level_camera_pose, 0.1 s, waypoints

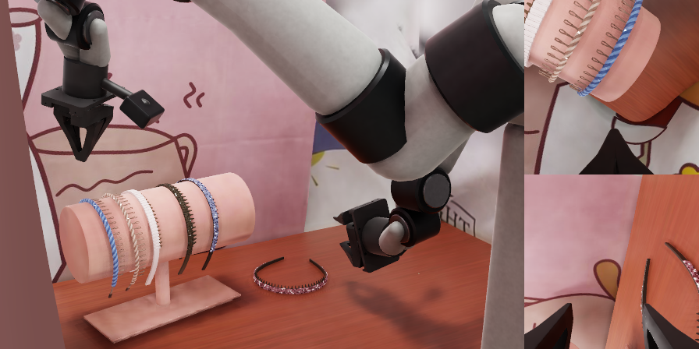R 134 465 1134, -47 25 84, 24 96 -15, 44. L -246 285 974, -15 98 13, -38 7 -92, 0. Camera 567, 0 31 95, 100 0 0
R533616534453525584524596485044 L439571493485598513462507408000

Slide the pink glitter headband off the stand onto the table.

R534617533452525584525596485044 L439571493484598514462507408000
